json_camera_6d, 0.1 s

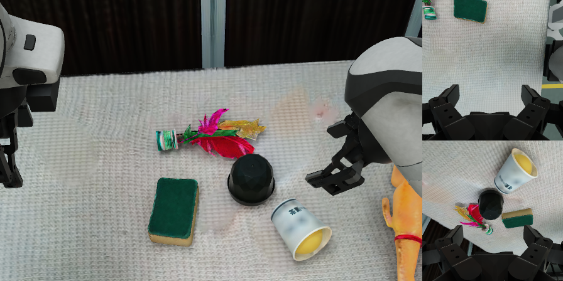R 163 22 917, -52 25 82, -42 76 -50, 85. L -239 13 785, 1 59 81, 3 81 -59, 85. Camera 955, 0 -57 -82
{"right": {"position": [0.163, 0.022, 0.917], "rotation": [0.745, 0.603, 0.285, -0.424, 0.758, -0.496], "gripper": 0.085}, "left": {"position": [-0.239, 0.013, 0.785], "rotation": [0.999, -0.031, 0.012, 0.032, 0.805, -0.592], "gripper": 0.085}}

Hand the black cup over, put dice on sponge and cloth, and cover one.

{"right": {"position": [0.130, 0.038, 0.986], "rotation": [0.653, 0.694, 0.303, -0.519, 0.702, -0.488], "gripper": 0.085}, "left": {"position": [-0.239, 0.013, 0.785], "rotation": [0.999, -0.031, 0.012, 0.032, 0.805, -0.592], "gripper": 0.085}}
